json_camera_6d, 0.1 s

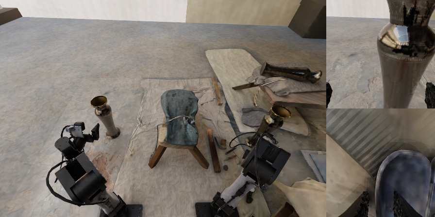R 509 335 851, 15 75 65, 76 34 -56, 27. L -405 91 809, 12 -71 69, 99 7 -10, 93. Camera 870, 0 -68 -73
{"right": {"position": [0.509, 0.335, 0.851], "rotation": [0.638, -0.572, 0.516, 0.756, 0.337, -0.561], "gripper": 0.027}, "left": {"position": [-0.405, 0.091, 0.809], "rotation": [-0.021, -0.696, -0.718, 0.992, 0.074, -0.100], "gripper": 0.093}}

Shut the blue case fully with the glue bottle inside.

{"right": {"position": [0.507, 0.339, 0.856], "rotation": [0.620, -0.570, 0.539, 0.773, 0.325, -0.545], "gripper": 0.026}, "left": {"position": [-0.405, 0.091, 0.809], "rotation": [-0.023, -0.698, -0.716, 0.992, 0.072, -0.102], "gripper": 0.094}}
